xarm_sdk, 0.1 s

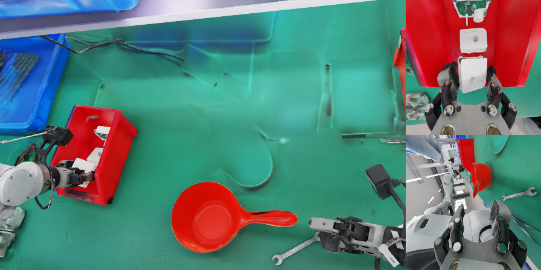R 278 -189 143, 18 94 -27, -8 -26 -96, 60. L 388 412 74, 40 -5 -91, -13 -99 -1, 61. Camera 147 -203 857, 39 32 -86, 13 -95 -30
right.set_servo_cartesian([277.7, -188.7, 143.0, -105.8, 1.7, -11.5])
right.set_gripper_position(423)
left.set_servo_cartesian([388.2, 411.8, 74.0, -179.5, -24.0, -7.9])
left.set_gripper_position(434)

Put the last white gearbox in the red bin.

right.set_servo_cartesian([277.7, -188.6, 143.0, -105.8, 1.6, -11.5])
right.set_gripper_position(421)
left.set_servo_cartesian([386.9, 411.2, 42.5, -179.8, -23.2, -8.2])
left.set_gripper_position(146)
